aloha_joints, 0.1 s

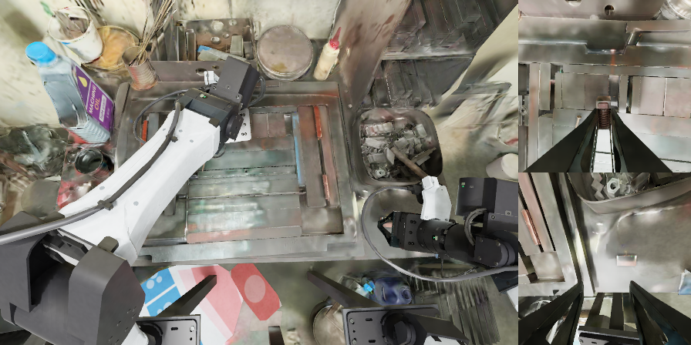R joints -12 67 38 -50 -11 -2, 208 -273 63, 22 14 -97, -13 -98 -17, 63. L joints -25 121 94 -43 -14 -27, 450 90 66, 39 7 -92, 7 -100 -5, 19. Camera 194 29 605, 26 -2 -97, -4 -100 1
[-0.441, 2.109, 1.633, -0.754, -0.238, -0.467, 0.19, -0.213, 1.174, 0.666, -0.871, -0.185, -0.038, 0.64]

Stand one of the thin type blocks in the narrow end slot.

[-0.434, 2.178, 1.685, -0.760, -0.185, -0.411, 0.00, -0.234, 1.162, 0.556, -0.744, -0.016, -0.123, 0.65]
